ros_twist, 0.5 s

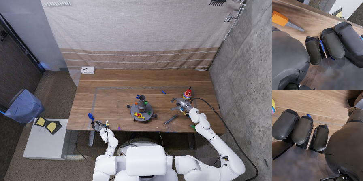R 491 -257 209, 8 45 -89, -96 28 5, 58, tips -56 -131 234, -56 -199 235, -22 -142 136, 2 -144 130, 17 -149 127. L 387 361 25, 0 -3 -100, 40 92 -3, 86, tips -84 122 214, -86 221 214, -40 150 120, -16 154 117, 1 158 112. Camera -108 40 1402, 54 1 -84, -1 -100 -2

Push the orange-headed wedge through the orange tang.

right_twist: {linear: {x: 0.000, y: 0.000, z: 0.000}, angular: {x: 0.00, y: 0.00, z: 0.00}}
right_gripper: {position: 0.060}
right_thumb: {thumb_x: 0.000, thumb_y: 0.000, thumb_z: 0.000}
right_index: {index_x: 0.000, index_y: 0.000, index_z: 0.000}
right_middle: {middle_x: 0.000, middle_y: 0.000, middle_z: 0.000}
right_ring: {ring_x: 0.000, ring_y: 0.000, ring_z: 0.000}
right_little: {little_x: 0.000, little_y: 0.000, little_z: 0.000}
left_twist: {linear: {x: -0.001, y: -0.002, z: -0.023}, angular: {x: 0.01, y: -0.01, z: 0.02}}
left_gripper: {position: 0.088}
left_thumb: {thumb_x: 0.000, thumb_y: 0.000, thumb_z: 0.000}
left_index: {index_x: 0.000, index_y: 0.000, index_z: 0.000}
left_middle: {middle_x: 0.000, middle_y: 0.000, middle_z: 0.000}
left_ring: {ring_x: 0.000, ring_y: 0.000, ring_z: 0.000}
left_little: {little_x: 0.000, little_y: 0.000, little_z: 0.000}
